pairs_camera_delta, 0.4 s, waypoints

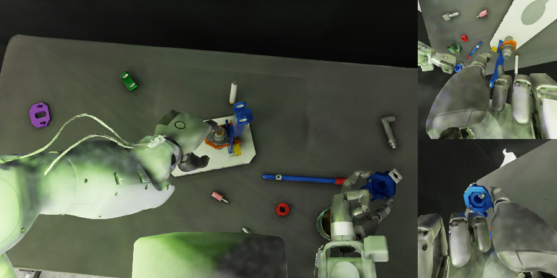R 374 109 949, 81 -56 15, 58 79 -21, 57, tips -57 -56 202, -56 -127 201, -29 -73 101, -9 -77 96, 10 -85 87. L -6 18 906, 22 25 94, 17 -96 21, 33, tips -46 75 196, -45 116 195, -23 80 98, -2 81 92, 15 86 84. Camera 1053, 0 -28 -96

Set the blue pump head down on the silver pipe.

R: position x=-81 y=-11 z=-40 rotation rx=+5.0 ry=-0.2 rz=-31.0 grip=-43 middle middle_x=+0 middle_y=+0 middle_z=+0 | L: position x=+18 y=+41 z=-72 rotation rx=+7.7 ry=+4.6 rz=+24.4 grip=+7 thumb thumb_x=-1 thumb_y=-1 thumb_z=+0 index index_x=+0 index_y=+1 index_z=+0 middle middle_x=+0 middle_y=+0 middle_z=+0
